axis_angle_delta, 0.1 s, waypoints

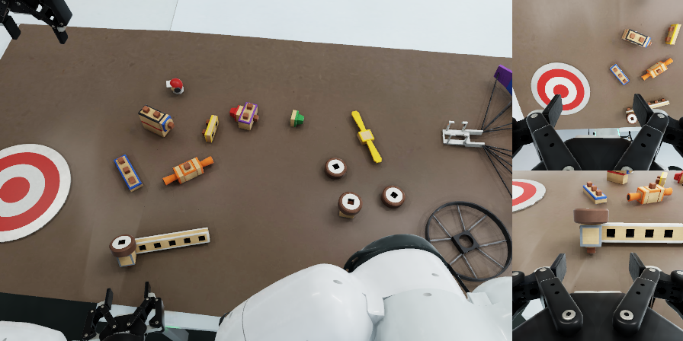R 156 282 48, 89 24 -38, 27 -96 1, 72. L 521 458 338, -3 0 -100, -5 -100 1, 88. Camera -7 8 859, 49 6 -87, 10 -99 -1

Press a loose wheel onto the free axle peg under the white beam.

right position: 1.3 1.1 -0.2; rotation: 0.60 -0.80 -0.10 1.6
